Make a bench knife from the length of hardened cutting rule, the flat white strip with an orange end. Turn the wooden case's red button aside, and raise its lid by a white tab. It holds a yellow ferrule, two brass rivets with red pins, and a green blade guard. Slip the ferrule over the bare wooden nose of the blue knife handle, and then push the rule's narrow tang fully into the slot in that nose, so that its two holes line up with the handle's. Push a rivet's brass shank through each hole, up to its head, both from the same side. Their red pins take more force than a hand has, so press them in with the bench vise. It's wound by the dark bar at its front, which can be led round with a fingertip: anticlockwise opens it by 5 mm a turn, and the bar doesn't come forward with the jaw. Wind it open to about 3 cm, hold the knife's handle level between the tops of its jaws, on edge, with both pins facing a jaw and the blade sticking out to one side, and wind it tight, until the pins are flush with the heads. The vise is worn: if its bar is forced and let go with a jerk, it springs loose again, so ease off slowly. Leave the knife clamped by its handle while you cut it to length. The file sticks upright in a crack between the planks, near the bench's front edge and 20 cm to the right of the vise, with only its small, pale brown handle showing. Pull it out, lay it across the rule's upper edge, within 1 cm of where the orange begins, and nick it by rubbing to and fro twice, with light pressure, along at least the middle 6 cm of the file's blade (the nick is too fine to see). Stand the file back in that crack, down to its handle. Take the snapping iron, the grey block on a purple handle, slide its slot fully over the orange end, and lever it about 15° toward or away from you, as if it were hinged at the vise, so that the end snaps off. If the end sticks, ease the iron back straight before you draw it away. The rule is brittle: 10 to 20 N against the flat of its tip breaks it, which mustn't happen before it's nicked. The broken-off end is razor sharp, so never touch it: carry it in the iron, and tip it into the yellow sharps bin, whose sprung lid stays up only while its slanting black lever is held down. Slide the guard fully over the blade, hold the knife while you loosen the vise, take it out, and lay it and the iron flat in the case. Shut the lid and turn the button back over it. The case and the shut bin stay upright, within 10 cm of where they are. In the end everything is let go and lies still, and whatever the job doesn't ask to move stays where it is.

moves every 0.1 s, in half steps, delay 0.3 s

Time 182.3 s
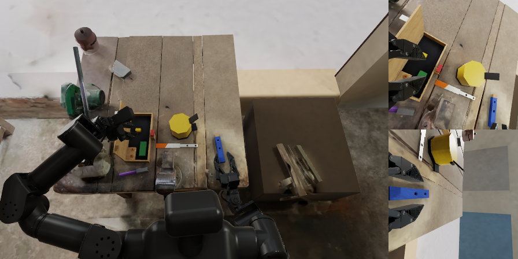C566 R534790349486521597599500514047e580759210 L433754365531588535546518413034e370699277

L499548520490464497500
L497550520488464496500
L491552521488464498500
L489556519488464498500
L489556519488464498500
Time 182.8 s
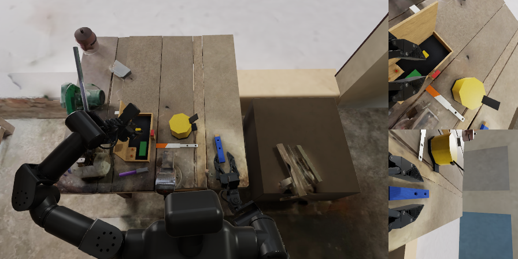C566 R534790349486521597599500514047e580759210 L434764370522589541573513433034e375704286

L485558518486464498500
L485556518486464498500
L485556518488464500500
L488552516488466500500
L492546513490472501500
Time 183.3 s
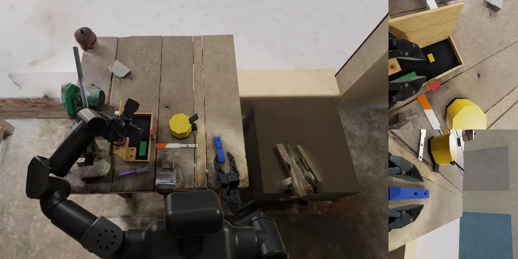C566 R534790349486521597599500514047e580759210 L430776376509592537591507460034e380709293

L492536511492478501500
L499522504494488499500
L497516504496490499500
L497516506496488499500
L497520506496490499500
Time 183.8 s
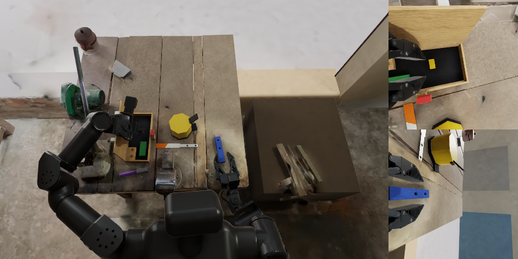C566 R534790349486521597599500514047e580759210 L427787379500595531598505483034e384713298

L497518504496490499500
L497516504496490499500
L497516504496490499500
L497516504496490499500
L500510502
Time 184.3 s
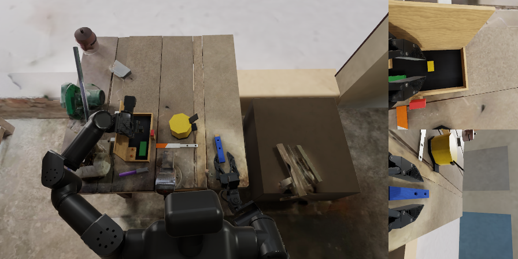C566 R534790349486521597599500514047e580759210 L426790381498596528600505492034e386714299

L502504500
hold
hold
hold
R500516500 L499518504
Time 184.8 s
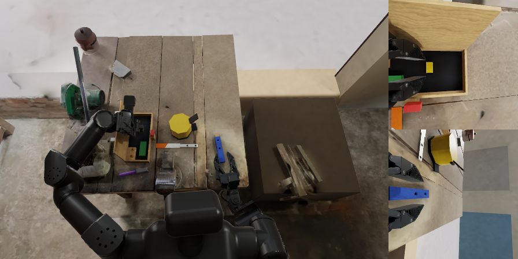C566 R534790349486521597599500514047e580759210 L425793381497597526600504497034e388715300

R500530500 L499532508
R500528500 L499528504
R498522500 L501520504
R498520500 L499518506
R498522500 L499518504
R498514500 L500512502
R498512500 L500510502
